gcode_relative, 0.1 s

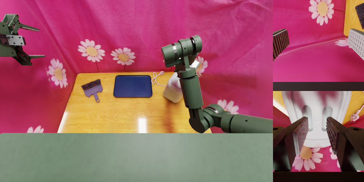R 502 -276 214, 35 -26 -90, 61 79 1, 30. L 459 397 471, 78 -2 -62, -62 2 -78, 85. Camera 63 7 745, 53 0 -85, 0 -100 0

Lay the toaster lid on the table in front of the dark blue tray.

T1 G91 G1 X0.5 Y-0.5 Z-1.1 A0.0 B0.0 C0.0 S32.7
